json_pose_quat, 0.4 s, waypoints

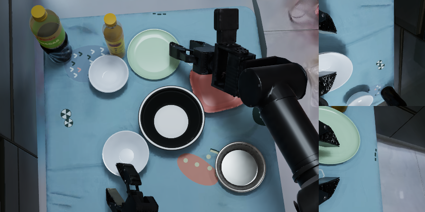R 610 -73 26, 58 41 -71, 16 -91 -39, 23. L 290 112 55, 68 35 -64, 73 -42 54, 32. Camera 163 23 1158, 25 -2 -97, -9 -100 0
{"right": {"position": [0.610, -0.073, 0.026], "rotation": [0.215, -0.924, -0.012, -0.314], "gripper": 0.023}, "left": {"position": [0.290, 0.112, 0.055], "rotation": [0.066, 0.733, 0.534, 0.417], "gripper": 0.032}}

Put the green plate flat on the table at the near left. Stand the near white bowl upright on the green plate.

{"right": {"position": [0.612, -0.069, 0.022], "rotation": [0.217, -0.924, -0.010, -0.315], "gripper": 0.022}, "left": {"position": [0.297, 0.112, 0.047], "rotation": [0.066, 0.732, 0.535, 0.417], "gripper": 0.031}}
